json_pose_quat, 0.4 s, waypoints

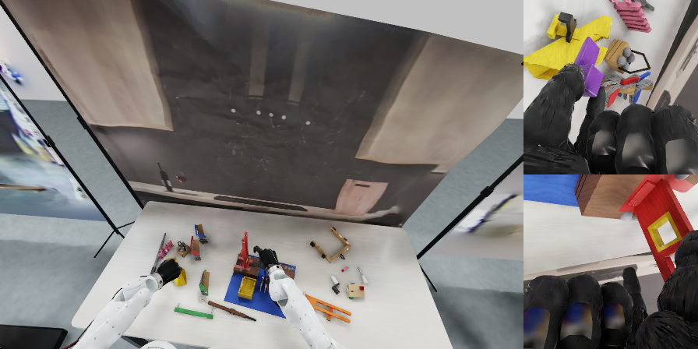R 508 9 113, 15 81 -56, -98 18 -1, 54, tips -18 -108 188, -18 -178 187, -4 -125 121, 9 -127 110, 20 -126 101. L 410 394 143, 18 19 -97, 87 -49 6, 17, tips 6 125 184, 0 162 182, 1 125 124, 13 124 111, 23 124 101. Camera -57 -39 1274, 71 3 -71, 5 -100 1
{"right": {"position": [0.508, 0.009, 0.113], "rotation": [0.362, -0.570, 0.676, 0.294], "gripper": 0.054, "thumb": [-0.018, -0.108, 0.188], "index": [-0.018, -0.178, 0.187], "middle": [-0.004, -0.125, 0.121], "ring": [0.009, -0.127, 0.110], "little": [0.020, -0.126, 0.101]}, "left": {"position": [0.410, 0.394, 0.143], "rotation": [0.037, -0.853, -0.505, -0.125], "gripper": 0.017, "thumb": [0.006, 0.125, 0.184], "index": [0.000, 0.162, 0.182], "middle": [0.001, 0.125, 0.124], "ring": [0.013, 0.124, 0.111], "little": [0.023, 0.124, 0.101]}}

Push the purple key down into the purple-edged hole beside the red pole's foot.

{"right": {"rotation": [0.363, -0.570, 0.676, 0.294], "gripper": 0.058, "little": [0.020, -0.126, 0.100]}, "left": {"position": [0.432, 0.340, 0.161], "rotation": [-0.016, -0.848, -0.528, -0.044], "gripper": 0.000, "thumb": [0.006, 0.126, 0.184]}}
